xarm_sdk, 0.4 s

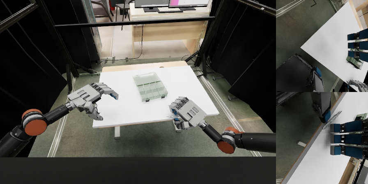R 499 -231 0, 31 3 -95, -94 -10 -31, 11, tips -100 -71 132, -86 -92 121, -61 -107 117, -36 -122 113. L 477 197 115, -4 -7 -100, 98 -19 -3, 120, tips -103 42 146, -143 184 138, -113 200 137, -83 213 136. Base. Head 0 50. Camera 129 -1 686, 64 1 -77, 0 -100 -1
right.set_servo_cartesian([499.3, -230.6, 0.3, -161.7, 0.0, -83.9])
right.set_gripper_position(68)
right.move_thumb(-99.6, -71.4, 131.7)
right.move_index(-86.4, -91.7, 121.4)
right.move_middle(-61.0, -107.1, 117.3)
right.move_ring(-35.6, -122.3, 113.1)
left.set_servo_cartesian([476.6, 196.8, 115.3, -178.4, 4.1, 79.3])
left.set_gripper_position(706)
left.move_thumb(-103.0, 42.0, 145.7)
left.move_index(-143.2, 183.8, 138.2)
left.move_middle(-113.4, 199.7, 137.1)
left.move_ring(-82.6, 213.4, 135.8)
base.move(0.0, 0.0, 0.0)
head.move(0.0, 50.0)

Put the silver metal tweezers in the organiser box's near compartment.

right.set_servo_cartesian([498.3, -230.6, -1.0, -161.6, 0.0, -84.0])
right.set_gripper_position(0)
right.move_thumb(-98.5, -74.0, 129.5)
right.move_index(-83.4, -86.9, 116.7)
right.move_middle(-50.6, -88.3, 93.1)
right.move_ring(-26.4, -103.7, 88.4)
left.set_servo_cartesian([476.6, 196.8, 115.2, -178.5, 4.1, 79.3])
left.set_gripper_position(714)
left.move_thumb(-102.9, 41.9, 145.7)
left.move_index(-142.9, 183.4, 138.4)
left.move_middle(-113.0, 199.0, 137.4)
left.move_ring(-82.2, 212.6, 136.0)
head.move(0.0, 49.9)
